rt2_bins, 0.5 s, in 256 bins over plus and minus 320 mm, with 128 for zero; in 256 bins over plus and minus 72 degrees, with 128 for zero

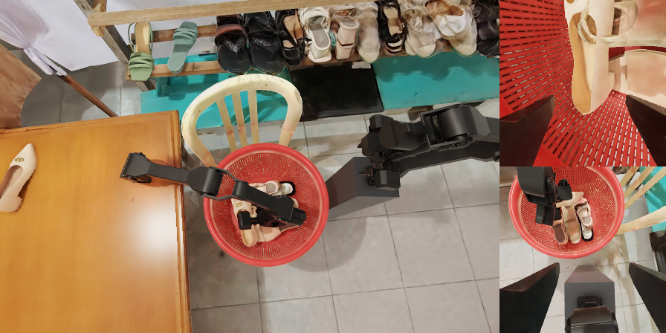R -3 -276 203, 1 41 -91, 100 -3 0, 71. L -158 12 -162, -24 38 -90, 10 -91 -41, 74. Camera -229 16 921, 27 2 -96, 1 -100 -1

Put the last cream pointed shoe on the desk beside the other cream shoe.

0 128 128 128 128 128 128 45 135 128 117 134 122 143 31
